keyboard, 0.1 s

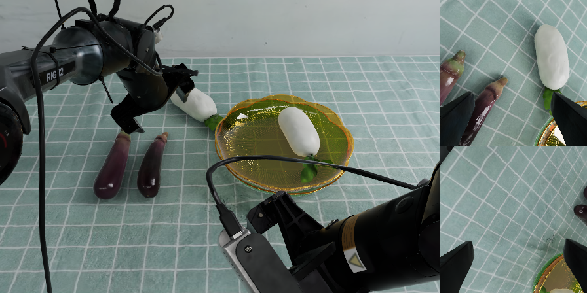R 61 377 170, -39 89 23, -55 -43 71, 101. L -111 430 514, 6 89 46, 79 -32 51, 87. Camera 521, -1 71 70, 100 1 0

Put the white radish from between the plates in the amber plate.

L> d7 r1 w7 i2 q3 l2
